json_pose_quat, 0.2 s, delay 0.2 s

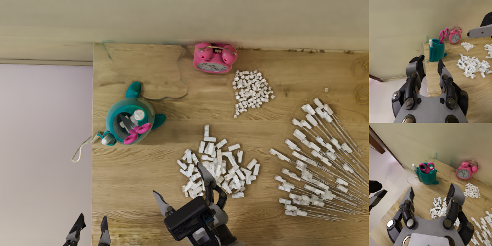R 459 93 201, 74 49 -47, 55 -84 -2, 86. L 375 244 167, 98 -14 -17, -14 -99 0, 30. Camera 612 150 949, -7 -9 -99, 1 -100 9
{"right": {"position": [0.459, 0.093, 0.201], "rotation": [0.155, -0.823, -0.239, -0.492], "gripper": 0.086}, "left": {"position": [0.375, 0.244, 0.167], "rotation": [0.045, 0.763, -0.055, 0.642], "gripper": 0.030}}

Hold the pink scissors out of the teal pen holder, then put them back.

{"right": {"position": [0.488, 0.135, 0.182], "rotation": [0.159, -0.820, -0.247, -0.491], "gripper": 0.085}, "left": {"position": [0.375, 0.243, 0.167], "rotation": [0.045, 0.764, -0.054, 0.641]}}
